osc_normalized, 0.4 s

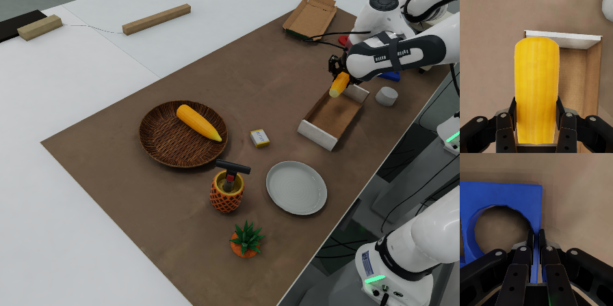R 438 -377 23, -10 18 -98, 87 49 1, 9. L 447 12 118, 7 -32 -94, -98 -18 -1, 46. Camera 237 973 761, 33 -52 -79, -74 -66 13

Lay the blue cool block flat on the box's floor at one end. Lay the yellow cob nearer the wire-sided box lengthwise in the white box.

[0.000, 0.000, 0.000, 0.000, 0.000, 0.000, 1.00, -0.013, -0.036, -0.135, -0.003, 0.009, -0.030, 0.85]
